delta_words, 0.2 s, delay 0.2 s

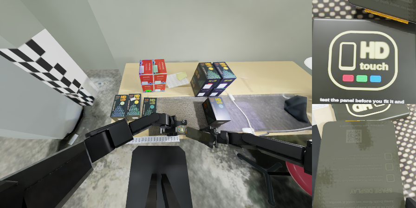R 290 599 105, -73 64 25, 33 1 94, 71. L 133 610 158, 55 84 -2, -5 0 -100, 80. Base. Camera 627, 0 87 50, 100 0 0

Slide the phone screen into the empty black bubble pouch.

R right 2 down 5 away 1 tipaway 0 close 6 L left 2 up 1 near 14 cw 5 close 15 B500500500
